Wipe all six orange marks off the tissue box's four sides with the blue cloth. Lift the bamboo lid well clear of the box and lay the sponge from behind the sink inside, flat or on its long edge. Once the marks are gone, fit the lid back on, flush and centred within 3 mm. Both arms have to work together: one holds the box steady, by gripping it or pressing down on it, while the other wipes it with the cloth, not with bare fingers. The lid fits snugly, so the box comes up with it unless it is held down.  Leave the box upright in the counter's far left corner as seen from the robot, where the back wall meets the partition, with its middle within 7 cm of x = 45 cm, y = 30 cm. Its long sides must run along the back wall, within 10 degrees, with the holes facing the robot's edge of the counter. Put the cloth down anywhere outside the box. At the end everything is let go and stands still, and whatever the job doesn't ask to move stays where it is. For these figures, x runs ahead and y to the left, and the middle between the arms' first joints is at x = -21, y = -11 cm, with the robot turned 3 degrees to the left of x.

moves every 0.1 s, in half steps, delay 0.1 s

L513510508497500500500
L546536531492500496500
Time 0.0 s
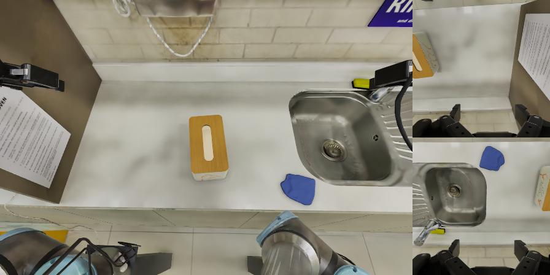C562 R590584324502588548400500503087 L411587330504588547400501507087

L600578559481498491500
L664630583470496489500
L725682591459494487500
L692656571464494491500
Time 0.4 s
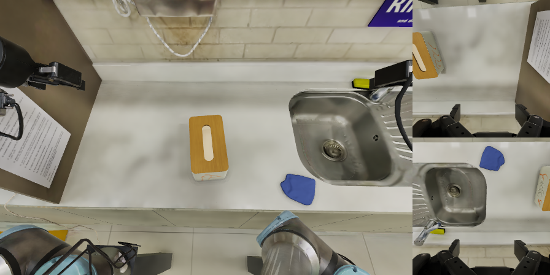C562 R590584324502588548400500503087 L421595336506591541400504506087

L724692555459492494500
L667646532469494497500
L698686514464492501500
L650644505474494501500
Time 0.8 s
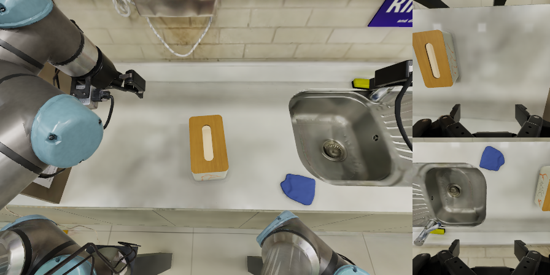C562 R590584324502588548400500503087 L446615344508596527400508502087

L682684484466492504500
L695710461464490508500
L659674462471490508500
L657682446471490511500
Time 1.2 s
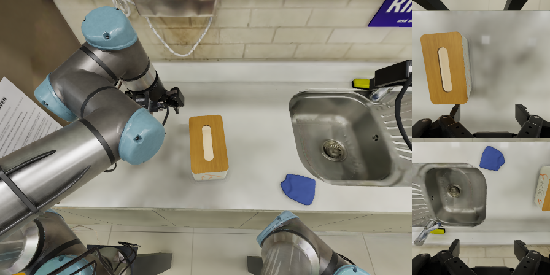C562 R590584324502588548400500503087 L467637343507599514400507498087

L635668439474490511500
L607640444478492511500
L575600457484494509500
L545562471492496506500
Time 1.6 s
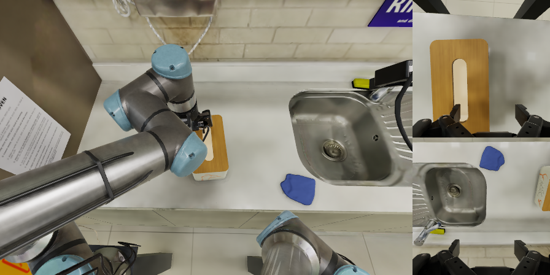C562 R590584324502588548400500503087 L483656337502600503400502494087

L523534484495498503500
L511518492
L507510495
L503504498
